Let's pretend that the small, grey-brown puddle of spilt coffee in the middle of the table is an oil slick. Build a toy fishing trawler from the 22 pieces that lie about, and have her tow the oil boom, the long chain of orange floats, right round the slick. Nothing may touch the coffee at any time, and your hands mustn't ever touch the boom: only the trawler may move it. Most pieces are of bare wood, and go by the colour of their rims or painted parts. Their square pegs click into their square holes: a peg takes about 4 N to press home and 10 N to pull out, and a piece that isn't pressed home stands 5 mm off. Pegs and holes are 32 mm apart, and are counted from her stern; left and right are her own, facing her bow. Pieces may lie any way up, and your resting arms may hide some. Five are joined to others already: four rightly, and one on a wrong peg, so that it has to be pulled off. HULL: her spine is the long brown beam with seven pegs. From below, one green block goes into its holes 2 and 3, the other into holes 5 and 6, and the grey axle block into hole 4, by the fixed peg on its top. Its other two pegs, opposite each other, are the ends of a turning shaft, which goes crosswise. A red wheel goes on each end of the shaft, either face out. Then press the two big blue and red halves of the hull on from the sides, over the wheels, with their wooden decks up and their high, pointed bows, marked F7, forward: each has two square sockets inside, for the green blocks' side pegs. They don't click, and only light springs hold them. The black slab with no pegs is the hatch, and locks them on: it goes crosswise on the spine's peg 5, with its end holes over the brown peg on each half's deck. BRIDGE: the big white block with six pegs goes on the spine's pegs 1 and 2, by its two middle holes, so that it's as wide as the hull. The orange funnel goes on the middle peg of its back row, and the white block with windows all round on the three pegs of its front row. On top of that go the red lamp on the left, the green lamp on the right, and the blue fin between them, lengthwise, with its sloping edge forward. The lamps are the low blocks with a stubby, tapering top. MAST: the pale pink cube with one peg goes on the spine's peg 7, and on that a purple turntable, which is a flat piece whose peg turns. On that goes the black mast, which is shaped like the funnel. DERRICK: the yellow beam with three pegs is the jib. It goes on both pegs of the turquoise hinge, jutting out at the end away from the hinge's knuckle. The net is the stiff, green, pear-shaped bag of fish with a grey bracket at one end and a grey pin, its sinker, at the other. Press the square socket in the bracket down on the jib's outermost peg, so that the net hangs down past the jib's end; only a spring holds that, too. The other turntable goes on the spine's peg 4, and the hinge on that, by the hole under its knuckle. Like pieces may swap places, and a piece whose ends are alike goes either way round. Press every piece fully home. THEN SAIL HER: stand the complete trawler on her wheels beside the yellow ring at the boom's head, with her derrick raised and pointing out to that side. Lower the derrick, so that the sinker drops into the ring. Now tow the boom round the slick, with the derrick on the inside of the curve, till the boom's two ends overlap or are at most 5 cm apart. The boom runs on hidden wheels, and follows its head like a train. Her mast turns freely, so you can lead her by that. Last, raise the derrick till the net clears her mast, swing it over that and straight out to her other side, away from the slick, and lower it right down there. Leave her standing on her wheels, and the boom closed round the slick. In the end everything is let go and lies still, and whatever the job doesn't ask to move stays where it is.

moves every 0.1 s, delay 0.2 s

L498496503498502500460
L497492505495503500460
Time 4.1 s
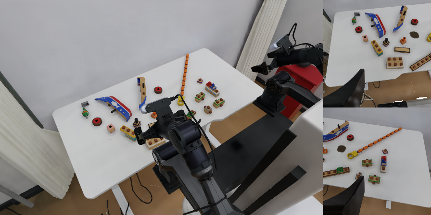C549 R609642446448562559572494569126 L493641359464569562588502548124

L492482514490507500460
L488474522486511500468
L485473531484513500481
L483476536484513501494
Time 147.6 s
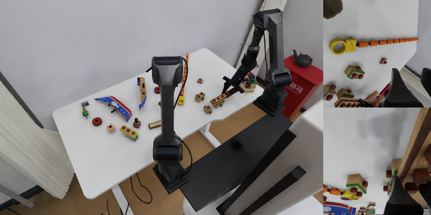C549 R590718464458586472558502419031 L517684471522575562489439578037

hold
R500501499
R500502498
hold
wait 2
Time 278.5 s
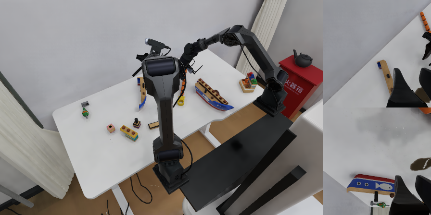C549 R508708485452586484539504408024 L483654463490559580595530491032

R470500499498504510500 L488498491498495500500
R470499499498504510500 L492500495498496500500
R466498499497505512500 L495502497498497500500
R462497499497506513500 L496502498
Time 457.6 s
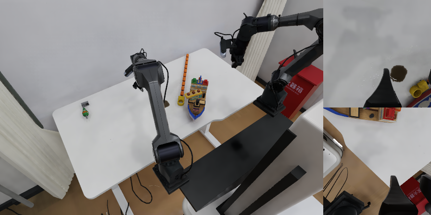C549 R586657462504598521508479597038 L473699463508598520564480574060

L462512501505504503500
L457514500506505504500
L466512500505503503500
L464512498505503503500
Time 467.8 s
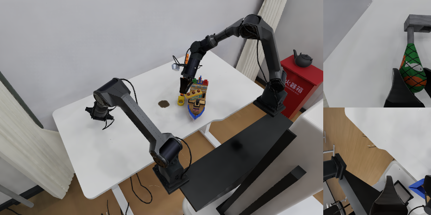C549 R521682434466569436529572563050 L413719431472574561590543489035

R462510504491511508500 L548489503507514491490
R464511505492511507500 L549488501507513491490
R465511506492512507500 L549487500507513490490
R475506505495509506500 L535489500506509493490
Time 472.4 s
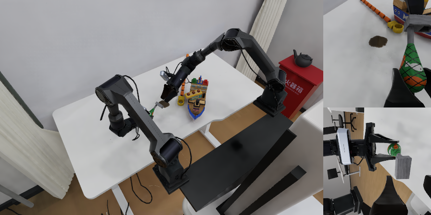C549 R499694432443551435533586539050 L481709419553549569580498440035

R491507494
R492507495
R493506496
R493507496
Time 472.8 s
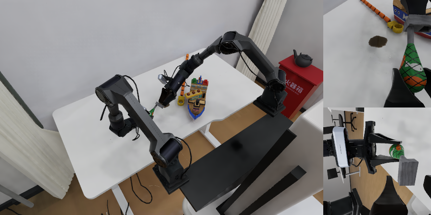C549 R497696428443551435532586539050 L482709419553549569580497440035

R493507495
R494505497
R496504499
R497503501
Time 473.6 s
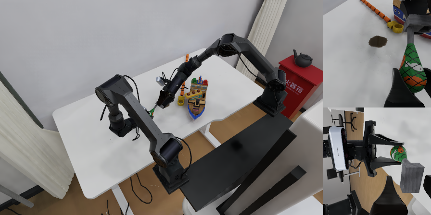C549 R494698426443551435532586539043 L482709419553549569580497440035

R499500500500500500477
R500500500500500500477
R500500500500500500477
hold
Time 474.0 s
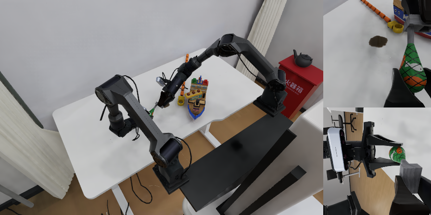C549 R494699426443551436532586539024 L481709419553548570580498440035

hold
hold
hold
L500501500500500501522
L500501500500500501522
L500500500500500500518
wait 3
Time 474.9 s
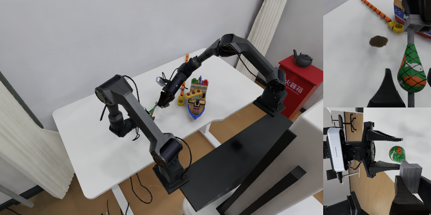C549 R494699426443551436532586539024 L481709419553548570580498441056

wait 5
L496497495
L492493489
L496479487501503502500
L501465488502505504500
L504465492503506504500
L517471495505509506500
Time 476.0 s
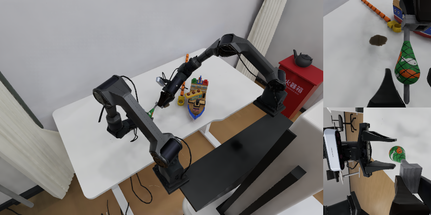C549 R494699426443551436532586539024 L480706416553549569580499440056

L529475498507512508500
L529480500507511508500
L533484501508513509500
L536487502509513510500
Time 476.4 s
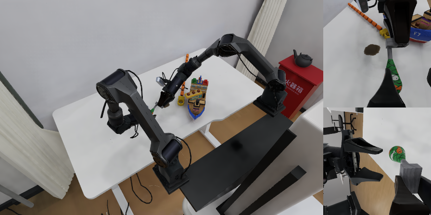C549 R494699426443551436532586539024 L484697414556549567575505434056

L529490502508510509500
L531492500508511509500
L534493499509512511500
L527495499507510509500
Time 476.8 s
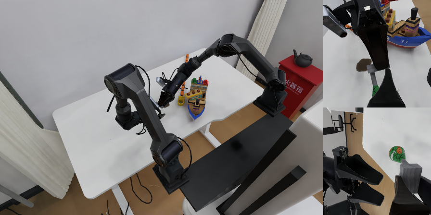C549 R494699426443551436532586539024 L495693414562548563563518424056

L529501496508511510500
L532506495509513510500
L525506495507510509500
L518519496505508507500
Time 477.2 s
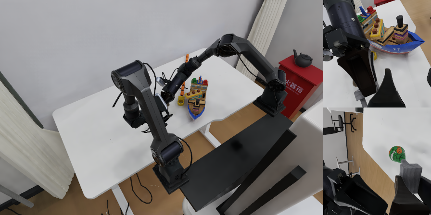C549 R494699426443551436532586539024 L507691413566548558550531419056

L514532495503505505500
L512535496502505505500
R501497508 L508531498502503504500
R502494517 L504526500
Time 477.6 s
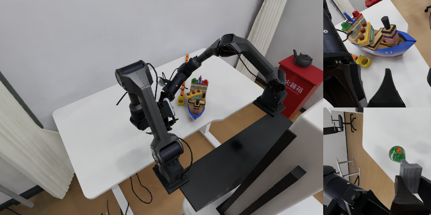C549 R494699426443551436532586539024 L514698411568549555539539417056

R510491522504495499490 L501516502
R518488527508489499490 L499507504
R523490518512484498490 L499501505
R525493507514481497490 L499500504
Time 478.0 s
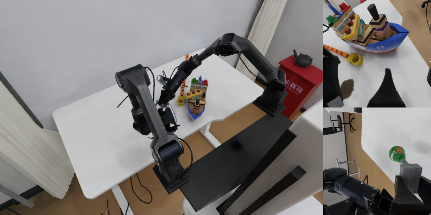C549 R495699429443552436534586539024 L515706409568551553537539416056

R525497499516480496490 L499500504
R525500496517480496490 L500500504
R524500495518480496490 L500500503
R523501494518480497490 L500500502
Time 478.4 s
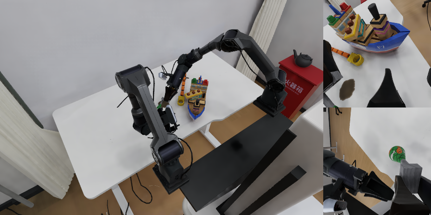C549 R503697434459564435527577558024 L515706410567550554537540416056

R523501496518480497490
R522502499518481497490
R522502502518481496490
R521501504519482497490
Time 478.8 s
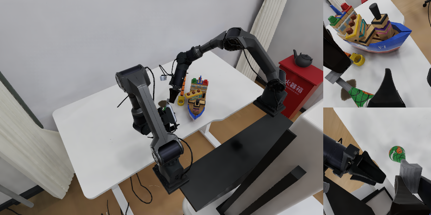C549 R510698433475577441514563576024 L515706410567550554537541417056

R519499507519482497490
R518498509520482498490
R515497512520482498490
R513495514521483499490
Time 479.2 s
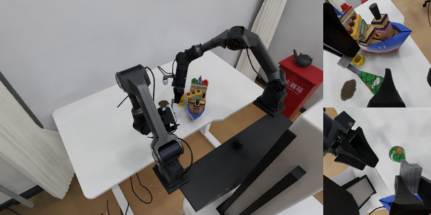C549 R516698434487587452501549587024 L515706410567550554537541417056

R511493516521483500490
R509492518521483500490
R507490521521484501490
R506489522522484501490
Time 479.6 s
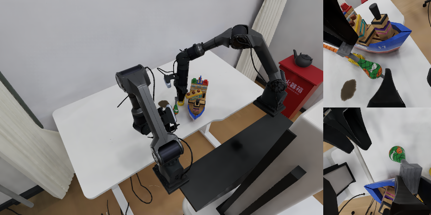C549 R521696438497596472481527594024 L515706410567550554537541417056

R510493522518487502490
R513497520514491502490
R513500518510493502490
R510500516508495502490
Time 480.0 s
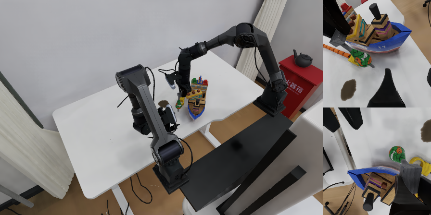C549 R525694443501600491465509593024 L515706410567550554537541417056

R505499512506496503490
R503500509504497503490
R503500509503498503490
R504501509502498502490
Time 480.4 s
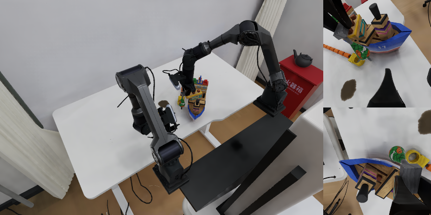C549 R529694446501600497461504592024 L515706410567550554537541417056

R505501510502498502490
R505501510502499502490
R504501509502499502490
R501500508502499502490
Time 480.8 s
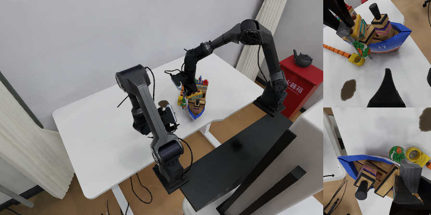C549 R531695447501600497460503592024 L515706410567550554537541417056

R499499507502499502490
R498498507502499502490
R498498506502499502490
R498498506502499502490
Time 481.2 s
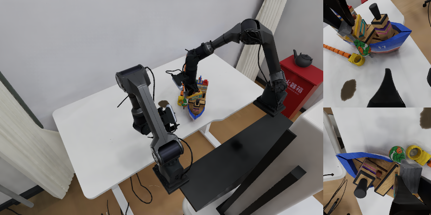C549 R532696448501600497461503592024 L515706410567550554537541417056

R498498506502499502490
R498498505
R499499504
hold
hold
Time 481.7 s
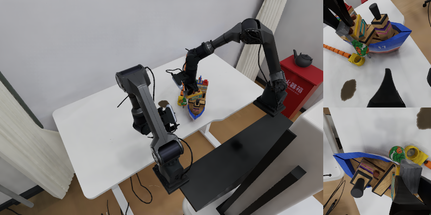C549 R532695449500600498460501592024 L515706410567550554537541417056

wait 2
R500503501
R501505502
R501506502
R501506501
R501505500
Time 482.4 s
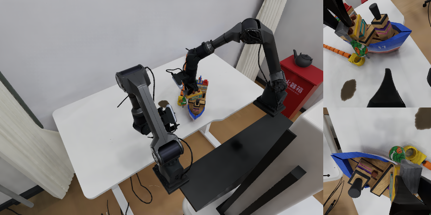C549 R532696450499600499460501592024 L515706410567550554537541417056

R502504500
R502504500
R502504500
R501504499
R501503499
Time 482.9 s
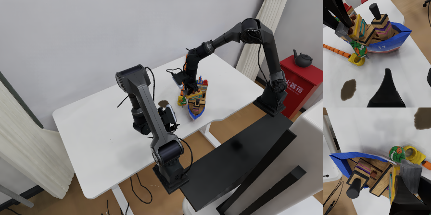C549 R532696450498600499460500592024 L515706410567550554537541417056

hold
hold
hold
R499500500
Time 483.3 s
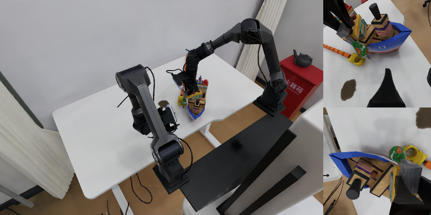C549 R532697450499600499460501592024 L515706410567550554537541417056

R499500501
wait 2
R499500500
R499501499
R499502499
R499502499
R499503499
R498503499
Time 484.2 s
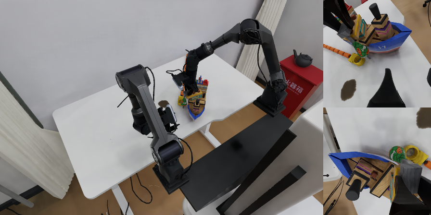C549 R532697450499600499460501592024 L515706410567550554537541417056

R498502499
hold
hold
hold
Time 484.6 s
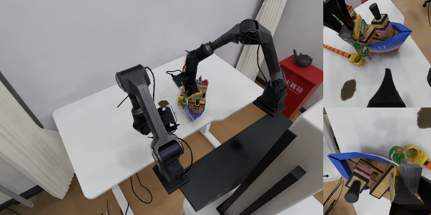C549 R532698450499600499460501592024 L515706410567550554537541417056

hold
R499503499501500501490
R499505498503499501490
R499505498
R502507497502500499490
R504509497
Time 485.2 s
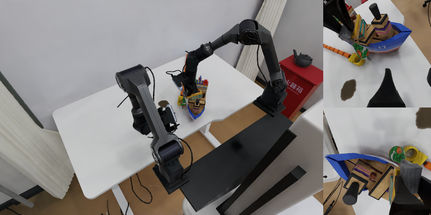C549 R532699450499600500460499592024 L515706410567550554537541417056

R505511497500500498490
R505510498
R506510498
R506509498
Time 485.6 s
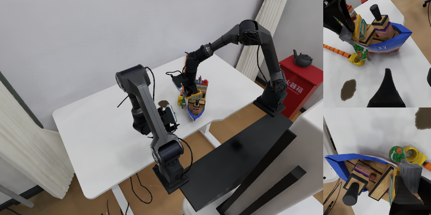C549 R531699450498600501460498592024 L515706410567550554537541417056

R507509498
R507509498
R507509498
R507508498
R507507498499499497490
R507507498499499497490
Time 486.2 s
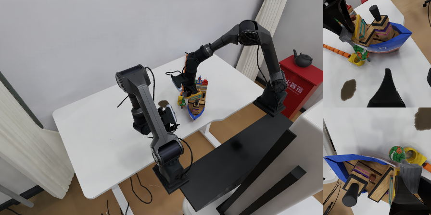C549 R531699450498600502460498592024 L515706410567550554537541417056

R507506498500499497490
R507506498500499497490
R507506498499499497490
R507506498499499497490
R507506498499499497490
R507506498499499497490
R507506498499499497490
R507506498499499497490
R507506498499499497490
R507506498499499495490
R507506498498500492490
R508507498498500491490
R510508498498500491490
R510508497497500493490
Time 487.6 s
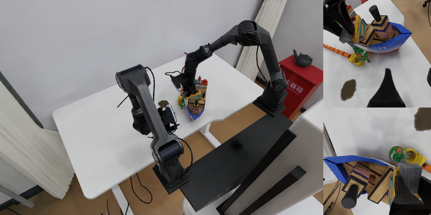C549 R530700450499600502460498592024 L515706410567550554537541417056

R510507497497500495490
R510507497498500496490
R510507496500499496490
R510507496500499495490
